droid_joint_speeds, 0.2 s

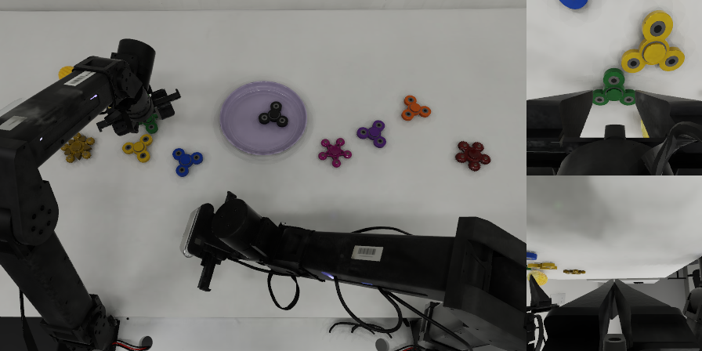R joints 68 101 52 14 -5 -6, 166 139 57, 20 80 -57, -97 25 0, 0. L joints -10 113 85 -45 -11 -34, 432 259 37, 31 15 -94, -44 90 0, 48. Camera 4 -6 700, 41 1 -91, 0 -100 -1

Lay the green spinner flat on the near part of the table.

[0.00, 0.00, 0.00, 0.00, 0.00, 0.00, 1.00, 0.01, 0.06, -0.09, 0.16, 0.00, 0.01, 0.45]
